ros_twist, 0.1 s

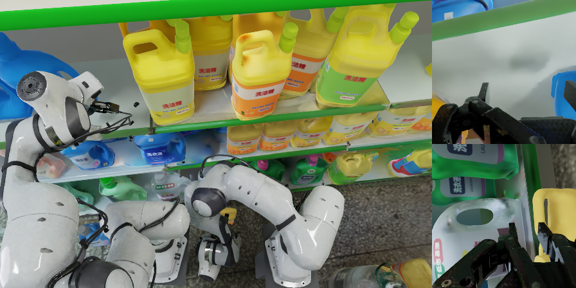R 165 -12 -261, 85 -26 -45, -47 2 -89, 31. L 355 444 399, 47 -1 -88, 4 100 0, 87. Camera -183 47 1138, 49 1 -87, 3 -100 1

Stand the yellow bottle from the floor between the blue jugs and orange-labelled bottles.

right_twist: {linear: {x: 0.001, y: 0.009, z: -0.043}, angular: {x: 0.14, y: -0.05, z: -0.06}}
right_gripper: {position: 0.032}
left_twist: {linear: {x: 0.000, y: 0.000, z: 0.000}, angular: {x: 0.00, y: 0.00, z: 0.00}}
left_gripper: {position: 0.087}
